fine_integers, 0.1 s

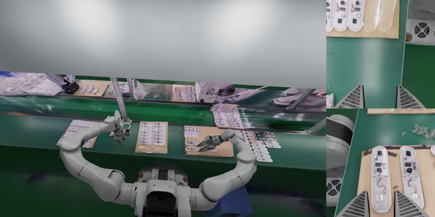R 469 -326 55, -2 57 -82, 100 3 0, 43. L 447 378 120, 0 0 -100, -100 -4 0, 53. Camera -99 -4 1255, 65 3 -76, 7 -100 2
46897,-32643,5531,-18381,-18968,-5787,4278,44652,37789,11988,-22683,21711,-38,5274

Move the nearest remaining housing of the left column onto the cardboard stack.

47404,-34316,9055,-18720,-19217,-5519,5912,44661,37806,12001,-22662,21707,-59,5388
